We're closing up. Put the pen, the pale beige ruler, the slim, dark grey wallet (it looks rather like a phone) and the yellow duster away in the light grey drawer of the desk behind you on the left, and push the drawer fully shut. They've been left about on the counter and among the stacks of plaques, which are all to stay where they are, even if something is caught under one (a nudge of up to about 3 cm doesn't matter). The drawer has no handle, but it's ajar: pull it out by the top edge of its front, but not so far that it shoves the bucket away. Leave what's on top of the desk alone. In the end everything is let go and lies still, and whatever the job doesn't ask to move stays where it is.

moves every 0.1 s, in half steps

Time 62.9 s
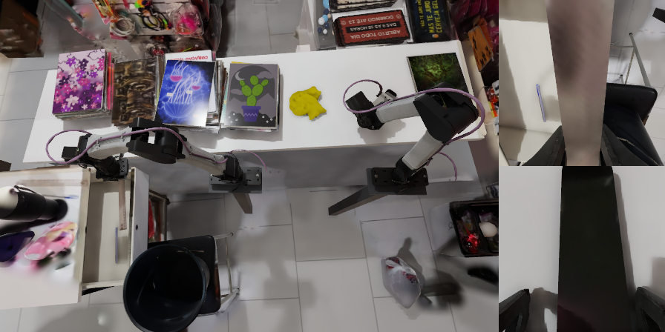C575 R615764377549569553573500432071 L363747303490598485598512516021

R498514492494498502500 L445550445498510502490
R497512490494498504500 L447552445498510500490
R497512490494498504500 L443554447498512500490
R497510490494498504500 L435558441498512502490
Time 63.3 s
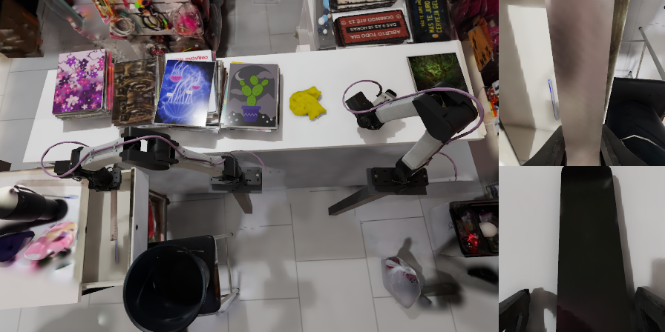C575 R615764377550568553573500432071 L356750295488598484598514513021

R497512490494498504500 L453554449500508500490
R497512490494498504500 L458566456500508500490
R497512490494498504500 L456578462500508500490
R497512490494498504500 L452588461500510500490
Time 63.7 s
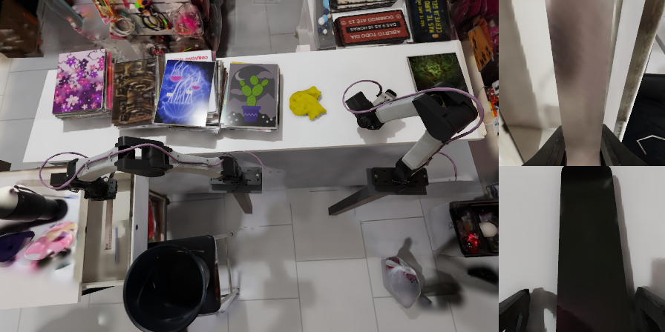C575 R615764377550568553573500432071 L349757286488598484598514510021

R497512490494498504500 L456604466502508500490
R497510490494498504500 L462610470
R497512490494498504500 L465614476
R497512490494498504500 L471588486
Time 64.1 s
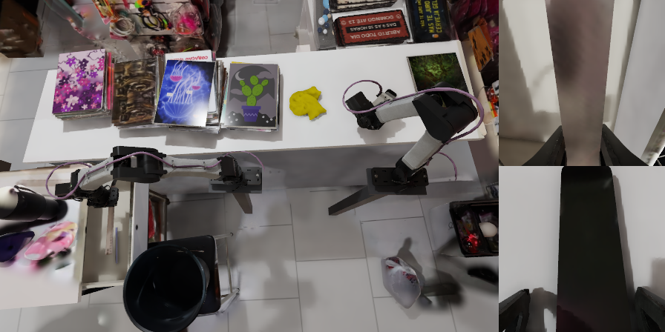C575 R615764377550568553573500432071 L345770282489598484599513508021

R497512490494498504500 L473590489
R497512490494498504500 L475596489
R497510490494498504500 L475612487
R497512490494498504500 L483602489
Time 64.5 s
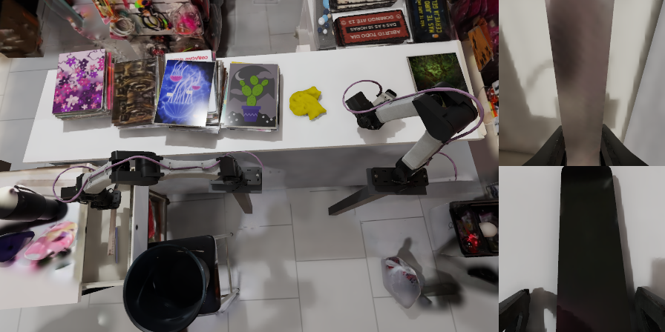C575 R615764377550568553573500432071 L342780281488598484599513508021

R497512490494498504500 L491606489
R497512490494498504500 L488604491
R497512490494498504500 L488610491
R497512490494498504500 L496616492
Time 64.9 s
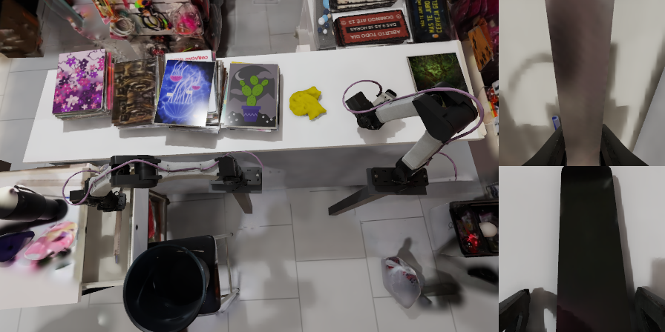C575 R615764377550568553573500432071 L342790281488598484599514507021

R497510490494498504500 L502614492
R499512490494498504500 L502594494
R497512490494498504500 L504578494
R497512490494498504500 L504560496500500500516
